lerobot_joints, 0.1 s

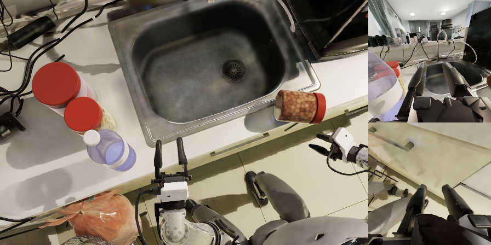R joints 32 -34 -24 -22 15 36 43, 198 -256 -76, 71 28 -65, 33 -94 -5, 28. L joints -42 9 34 -31 16 64 -63, 375 168 240, 89 -45 12, -44 -89 -6, 33. Camera 271 193 841, 21 -12 -97, -51 -86 0
{"right_j1.pos": 32.4, "right_j2.pos": -34.2, "right_j3.pos": -24.0, "right_j4.pos": -22.1, "right_j5.pos": 15.4, "right_j6.pos": 36.0, "right_j7.pos": 42.6, "right_grip.pos": 36, "left_j1.pos": -42.0, "left_j2.pos": 8.8, "left_j3.pos": 34.1, "left_j4.pos": -30.8, "left_j5.pos": 16.0, "left_j6.pos": 63.7, "left_j7.pos": -63.1, "left_grip.pos": 43}

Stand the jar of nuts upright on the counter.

{"right_j1.pos": 34.5, "right_j2.pos": -39.2, "right_j3.pos": -34.4, "right_j4.pos": -22.4, "right_j5.pos": 21.4, "right_j6.pos": 34.9, "right_j7.pos": 50.8, "right_grip.pos": 23, "left_j1.pos": -40.1, "left_j2.pos": 6.6, "left_j3.pos": 28.7, "left_j4.pos": -32.5, "left_j5.pos": 16.9, "left_j6.pos": 65.5, "left_j7.pos": -63.4, "left_grip.pos": 31}
